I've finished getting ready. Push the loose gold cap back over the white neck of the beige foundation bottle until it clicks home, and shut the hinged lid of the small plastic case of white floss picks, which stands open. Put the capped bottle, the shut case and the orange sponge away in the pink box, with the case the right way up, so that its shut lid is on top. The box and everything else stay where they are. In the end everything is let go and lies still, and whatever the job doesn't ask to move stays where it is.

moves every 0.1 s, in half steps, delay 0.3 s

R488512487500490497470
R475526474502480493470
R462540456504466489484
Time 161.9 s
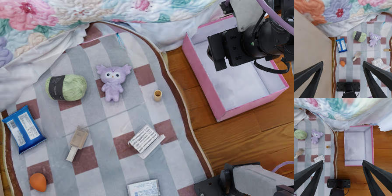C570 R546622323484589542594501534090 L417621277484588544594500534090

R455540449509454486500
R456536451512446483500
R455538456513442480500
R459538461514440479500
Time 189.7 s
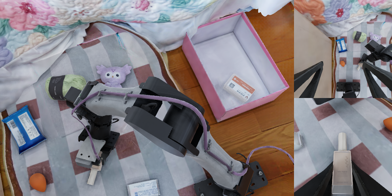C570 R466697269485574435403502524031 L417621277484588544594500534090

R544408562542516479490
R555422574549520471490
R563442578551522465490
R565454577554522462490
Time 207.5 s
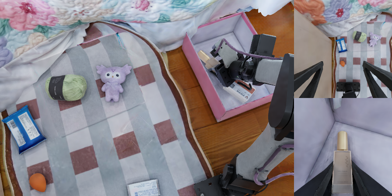C570 R558697348457577547576502565031 L417621277484588544594500534090

R494502509508498504540
R496502511508498504540
R494502509508498504531
R494504509506500505506
R496504508506500505500
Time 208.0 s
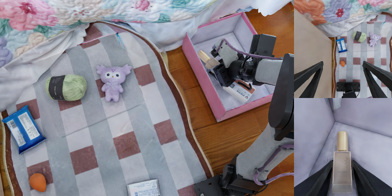C570 R558697348457577547575502566070 L417621277484588544594500534090

R496504508506500505500
R495506506505498504500
R495506506505500504500
R495506506505500504500
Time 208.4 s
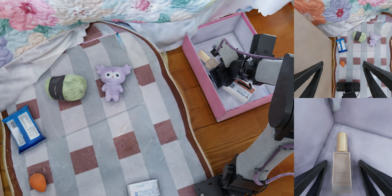C570 R558696349457576548575501566074 L417621277484588544594500534090

R496506505505500504500
R496478505505498504500
R496450505505498504500
R496404505505498504500
R497362512508500504500
R492338509508498504500
R485340494
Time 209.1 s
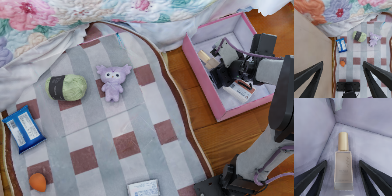C570 R558689349457577548575502566074 L417621277484588544594500534090

R459362465494494505500
R438378444488492504500
R410402422487490502500
R397416412488490501500
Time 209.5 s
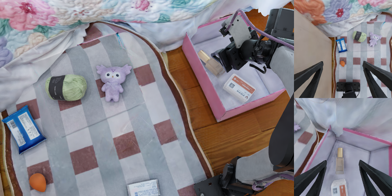C570 R558664351458574553575496566074 L417621277484588544594500534090

R391436407489492498500
R390448410490494497500
R390460412492496496500
R392468416494500495500
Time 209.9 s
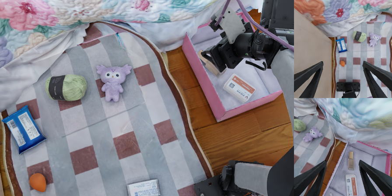C570 R541648338452575546568499573074 L417621277484588544594500534090

R393478417495500494500
R394484422495502494500
R394492424498504494500
R391492431498504494500
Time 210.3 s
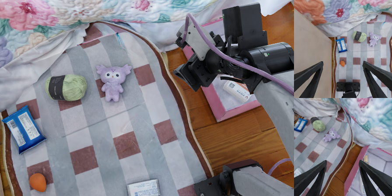C570 R520641320450578537560500580074 L417621277484588544594500534090

R388490434502506496500
R383488440504506499500
R379500441504506499500
R374506442503506500500
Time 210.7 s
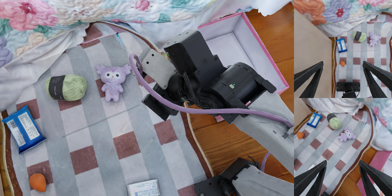C570 R498641300451583528550500587074 L417621277484588544594500534090

R370508442504506502500
R363508443505504506500
R359514441506504508500
R356520437506502511500
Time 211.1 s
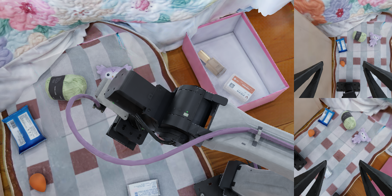C570 R483645286455587523544499590074 L417621277484588544594500534090

R354530434506502511500
R354538434504500512500
R355550436502500513500
R361562437502498513500
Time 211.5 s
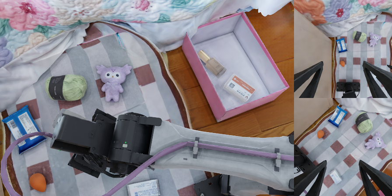C570 R464651273458589520539498592074 L417621277484588544594500534090

R371576444502498513500
R379586448502498513500
R400584462504500515500
R412580473502500516500
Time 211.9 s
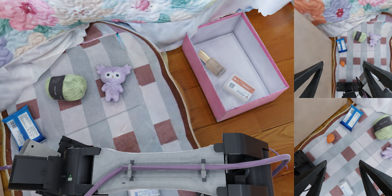C570 R446663261460590517534498594074 L417621277484588544594500534090

R432562486503502518500
R441552491503502518500
R454542495502502516500
R464542495502500513500
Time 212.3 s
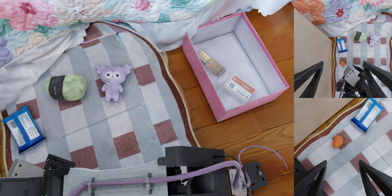C570 R437678255460590515532498595074 L417621277484588544594500534090

R475536496503500510500
R479530496503500508500
R480522497503502508500
R480520497503502508500
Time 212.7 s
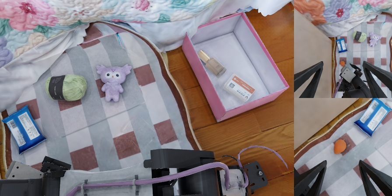C570 R434681255457589515532499595074 L417621277484588544594500534090

R482520496505502506500
R483522498504502505500
R483522498504502505500
R484520499504502505500
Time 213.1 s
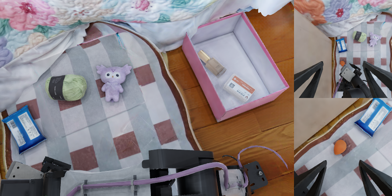C570 R433681255456589515532500595074 L417621277484588544594500534090

R484518499505502506500
R483518498505502506500
R483518498503502508500
R484518499503502508500
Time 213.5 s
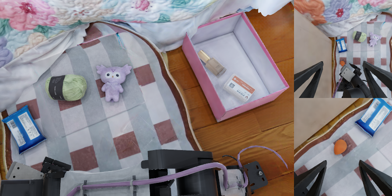C570 R433682255456589515531500595074 L417621277484588544594500534090

R484518499504502505500
R484518499504502505500
R484518499504502505500
R484518499504502505500
R484518499504502505500
R484518499504502505500
R487514500504502505500
R489506498502502506500
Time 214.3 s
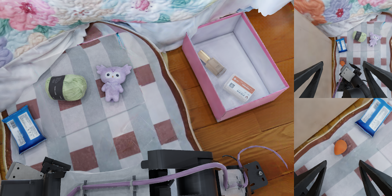C570 R433682255456589515531500595074 L417621277484588544594500534090

R493500500
R497500502
hold
hold
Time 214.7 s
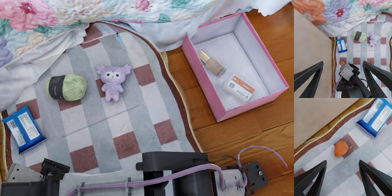C570 R431684254454588516532499595074 L417621277484588544594500534090

hold
R489516498500508500500
R476530495502514499500
R463546497502516499500
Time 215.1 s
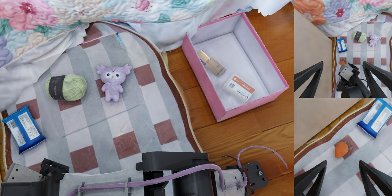C570 R431684254454587516532499595074 L417621277484588544594500534090

R458548501501514502500
R464538509500510503500
R467526512499506506500
R467512512500504507500
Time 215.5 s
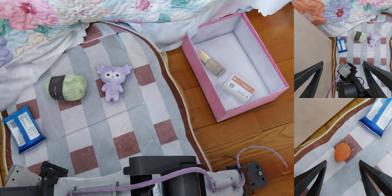C570 R428692254458589519537498593074 L417621277484588544594500534090

R468506511500502507500
R476504511
R484504509
R490504510
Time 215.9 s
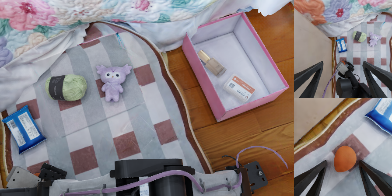C570 R425697254457588520539498592074 L417621277484588544594500534090

R493504510
R493504510
R494504512
R496504511
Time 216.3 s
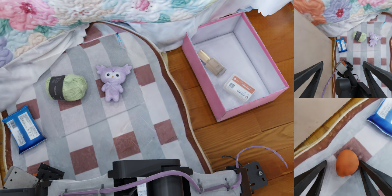C570 R424697254456588519539499592074 L417621277484588544594500534090

R496504511
R494504512
R496504511
R496504511
R496504511
R496504511
R491504512500502500460
R488504514500502500460
R491504512502502499472
R499504508500500497488
R502504506500500497489
R504504505500500497490
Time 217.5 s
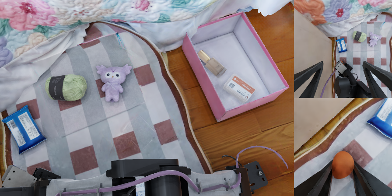C570 R422697254455587520539500592039 L417621277484588544594500534090

R504504505500500497490
R504504505
R508476507
R509450508500504497490
R530412523500510497490
R546376535502518499490
R573354555501528504490
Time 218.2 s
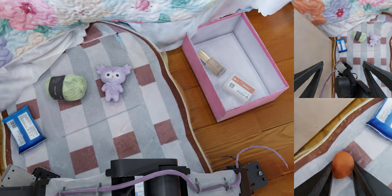C570 R422697255456588520540499592038 L417621277484588544594500534090

R595348571502534506490
R622376584501540504490
R634408590501544502490
R642434591500548497490
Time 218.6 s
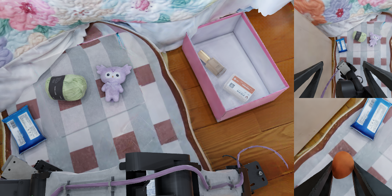C570 R432679263459587526551499586038 L417621277484588544594500534090

R641442589502550499490
R640442588501552502490
R643444588502554503490
R644450590502554503490
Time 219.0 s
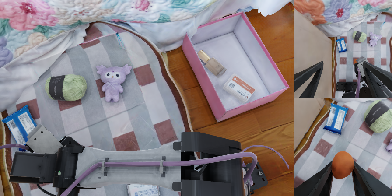C570 R453670279467588535570498571038 L417621277484588544594500534090

R646456589501556502490
R647464587503558500490
R648468585503558500490
R651474582502558499490
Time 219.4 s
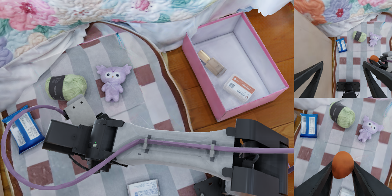C570 R471665292476587543586498551038 L417621277484588544594500534090

R650476581502556499490
R649478579502556499490
R646482576502554499490
R646484576502552499490
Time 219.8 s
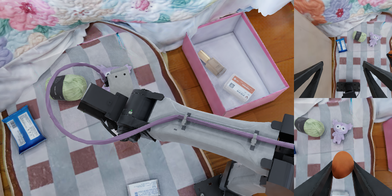C570 R493661308491587548598499521038 L417621277484588544594500534090

R645488574502550499490
R643490571502548499490
R637492570502544499490
R630494570502540499490
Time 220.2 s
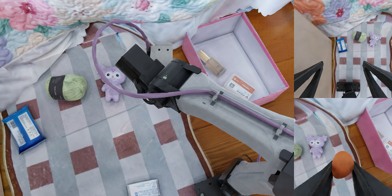C570 R516660324507587549599499489038 L417621277484588544594500534090

R625498577503538500490
R618500584503534500490
R612500591505530504490
R605506591508524504490
